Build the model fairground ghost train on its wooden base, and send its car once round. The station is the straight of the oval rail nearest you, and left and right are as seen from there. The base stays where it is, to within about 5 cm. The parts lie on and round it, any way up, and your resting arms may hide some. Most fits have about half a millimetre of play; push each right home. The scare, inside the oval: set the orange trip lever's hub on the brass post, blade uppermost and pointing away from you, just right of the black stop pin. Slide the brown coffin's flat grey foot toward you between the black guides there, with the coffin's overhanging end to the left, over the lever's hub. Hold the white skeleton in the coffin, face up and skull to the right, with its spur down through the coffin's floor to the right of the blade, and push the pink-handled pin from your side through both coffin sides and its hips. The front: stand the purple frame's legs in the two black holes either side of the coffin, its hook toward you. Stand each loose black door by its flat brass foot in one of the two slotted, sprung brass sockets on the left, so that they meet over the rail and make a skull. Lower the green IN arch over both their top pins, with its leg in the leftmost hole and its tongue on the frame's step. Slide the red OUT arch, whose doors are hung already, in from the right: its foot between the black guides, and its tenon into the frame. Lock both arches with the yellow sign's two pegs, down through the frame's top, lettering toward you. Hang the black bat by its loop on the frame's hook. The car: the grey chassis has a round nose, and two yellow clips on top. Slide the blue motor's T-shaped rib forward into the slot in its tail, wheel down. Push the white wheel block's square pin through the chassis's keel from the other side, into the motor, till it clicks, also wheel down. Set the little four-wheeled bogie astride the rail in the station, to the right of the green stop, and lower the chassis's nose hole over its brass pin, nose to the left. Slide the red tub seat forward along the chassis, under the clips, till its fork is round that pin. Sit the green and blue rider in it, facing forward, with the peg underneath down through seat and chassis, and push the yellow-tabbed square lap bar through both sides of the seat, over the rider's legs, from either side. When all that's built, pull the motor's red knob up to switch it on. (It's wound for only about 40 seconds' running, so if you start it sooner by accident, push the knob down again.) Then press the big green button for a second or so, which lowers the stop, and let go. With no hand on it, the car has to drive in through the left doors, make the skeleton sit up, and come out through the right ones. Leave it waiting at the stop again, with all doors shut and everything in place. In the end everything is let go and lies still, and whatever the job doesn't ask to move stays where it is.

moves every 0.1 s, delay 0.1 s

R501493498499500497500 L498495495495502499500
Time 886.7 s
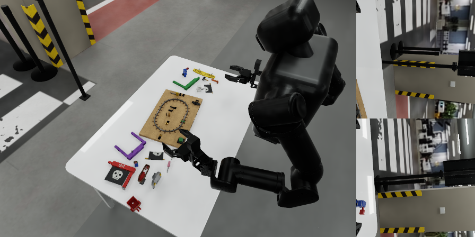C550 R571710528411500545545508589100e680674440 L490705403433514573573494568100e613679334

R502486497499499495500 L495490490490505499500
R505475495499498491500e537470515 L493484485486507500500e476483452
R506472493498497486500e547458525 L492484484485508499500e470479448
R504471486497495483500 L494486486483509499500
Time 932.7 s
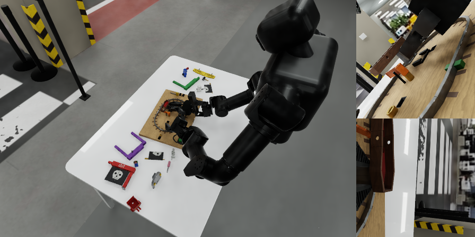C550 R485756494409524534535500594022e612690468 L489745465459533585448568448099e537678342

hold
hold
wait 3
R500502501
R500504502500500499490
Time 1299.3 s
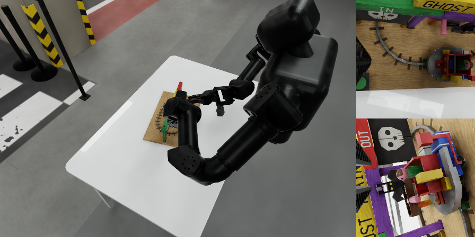C550 R515732484421552533451481415026e627669516 L507734433508593536597500477000e521659334

R502497501492507496500 L515521491489501502500
R501496500492507495500 L513523492491501502500
R503497501489508494500 L512529490491500503500
R500495500492506497500e501502498 L512524492492500501500
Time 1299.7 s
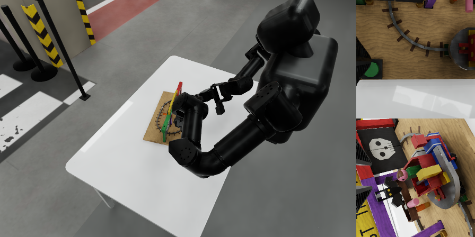C550 R517732485430563534440474425026e626669516 L513744429505598521597500476000e520662342

R501497502492507496500e501503497 L506520496496500500500
R504501500488509493500 L500521500
R502497501487511493500 L501516499
R502496501487511493500 L502506499
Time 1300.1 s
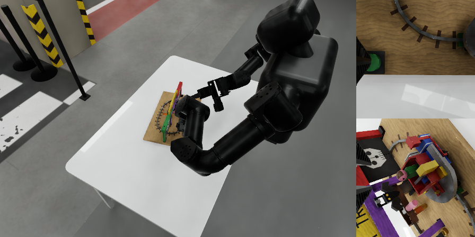C550 R519732486441574532428470437026e625670515 L516752428505599516597499477000e521665345

R501496501487511493500
R501496502487511494500
R501497502487511494500
R502499503488511493500
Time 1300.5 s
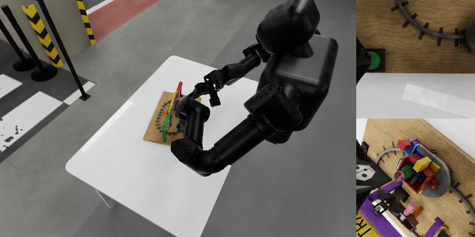C550 R521732486456587524415469458026e622670514 L516753427505599516597499477000e522666345

R501499503488511493500
R501499503487511493500
R502500504487511493500
R502500505487512493500
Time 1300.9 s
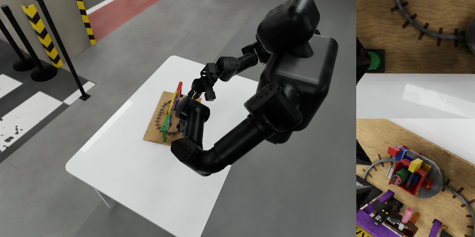C550 R522732486470594513406473477026e620670513 L516753428505599516597499477000e522666345

R503501504487512493500
R503501504488511493500
R504503504488511493500
R505504504487512493500
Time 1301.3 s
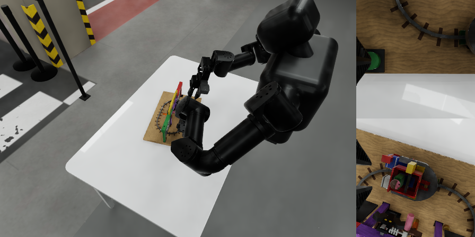C550 R524733487482598499402482497026e618670513 L516753428505599516597499477000e522666345

R505506505487512492500
R505507505487511492500
R505510505487511493500
R506511505489511493500
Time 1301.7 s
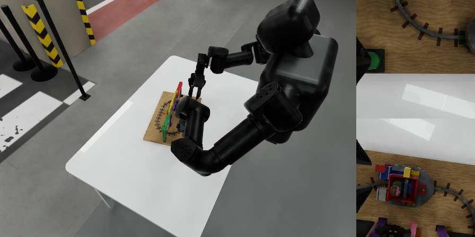C550 R527736488492598482401494515026e617671512 L516753428505599516597499477000e521665345

R504509503493507495500e498496503 Le496495499
R501507500496503498500e498494505 Le496495500
R500507502 L498500498
R501508501 L500501498
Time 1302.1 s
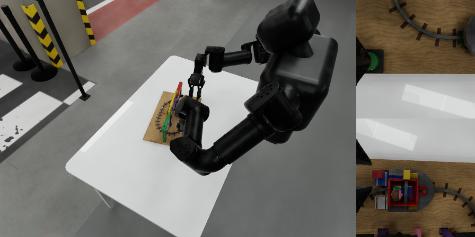C550 R528740489495597476403500522026e616670512 L516753428504599516597500476000e521665346

R501508500499501499500
R501508498
R501507498
R501504498
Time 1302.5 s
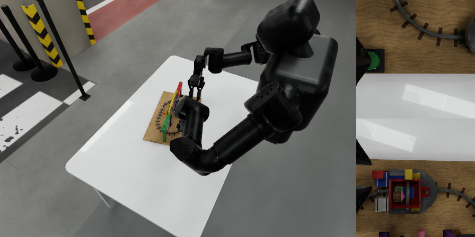C550 R528742489495597475403501524026e616671512 L516753428505599516597499476000e521664345

R501502498
hold
hold
R499507497
R499512496499500499500
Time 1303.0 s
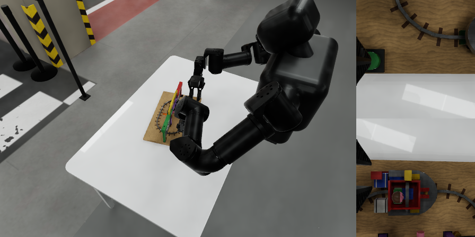C550 R528744488495597475403501523026e616671511 L516753428505599516597499476000e521664345

R501510497
R500507499
R500507499
R500509498
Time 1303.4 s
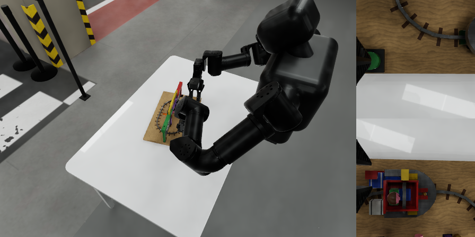C550 R528747487496597474403502523026e615672510 L516753428505599516597499476000e521664345

R500508498
R500506498
R501506499
R500507499
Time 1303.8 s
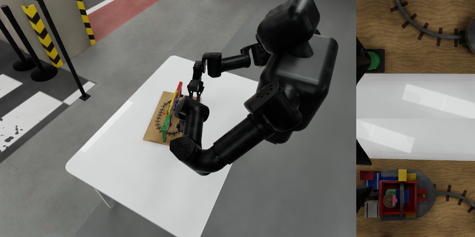C550 R528750487496597474403502523026e614673509 L516753428505599516597499476000e521664345

R500506499
R500503500
hold
R500501500501500500474
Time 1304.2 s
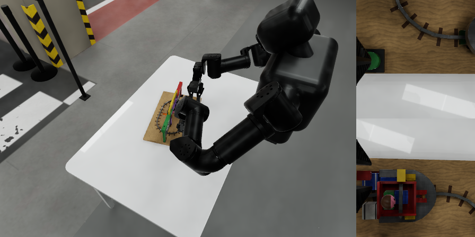C550 R528751486496597474403502523026e614673508 L516753428505599516597499476000e521664345

R500500500501500500474
R500500499500500500482
R500500500500500500490
R500500500500500500490
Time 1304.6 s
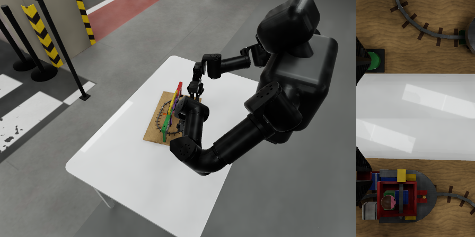C550 R528751486496597475403502523012e614673508 L516753428505599516597499476000e521664345

R500500500500500500490
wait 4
R500497500
R500495500
R500493501
R499493501
R499495501
R499497501
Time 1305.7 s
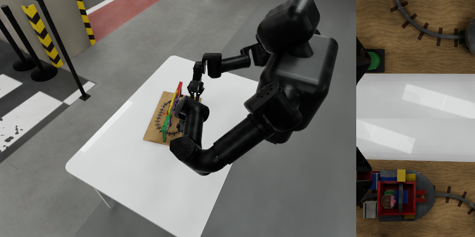C550 R528750486496597475403502523012e614673509 L516753428505599516597499476000e521664345

R499498501
hold
hold
hold
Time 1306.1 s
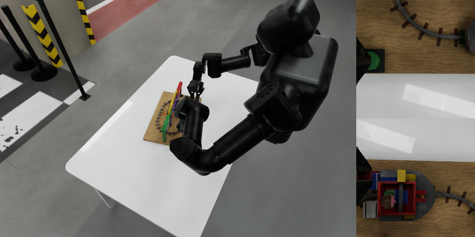C550 R528750486496597475403502523012e614673509 L516753428505599516597499476000e521664345

hold
hold
R500499500500500500514
R500499500500500500513
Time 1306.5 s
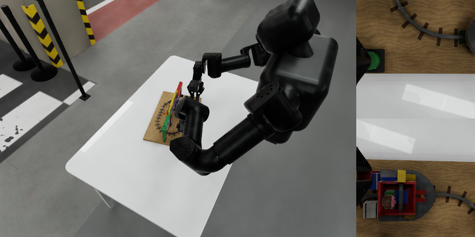C550 R528749486496597475403502523013e614673509 L516753428505599516597499476000e521664345

R500500500500500500511
R501502501500500500505
R501502500
hold
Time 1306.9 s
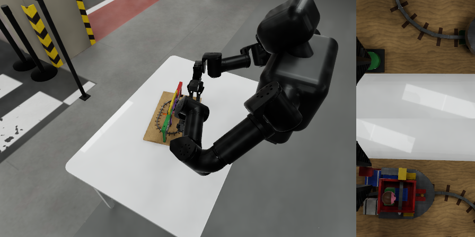C550 R527749486496597475403502523024e614672509 L516753428505599516597499476000e521664345

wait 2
R501490503
R501479505
R499472505
R498471503
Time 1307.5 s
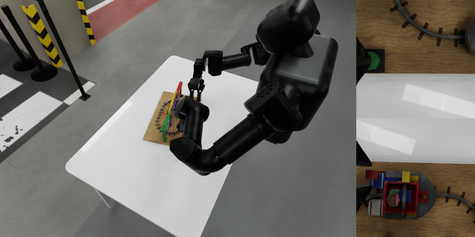C550 R528744487497597475403503523024e615671511 L516753428505599516597499476000e521664345

R498472502
R498471502
R498482501e498490509
R498493500e499492507
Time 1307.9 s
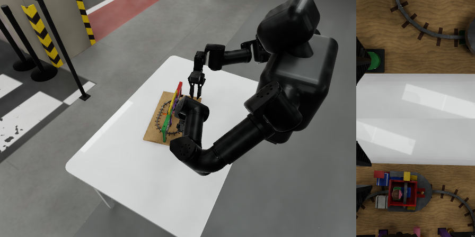C550 R528734488496597474403502523024e615669513 L516753428505599516597499476000e521664345

hold
hold
hold
hold
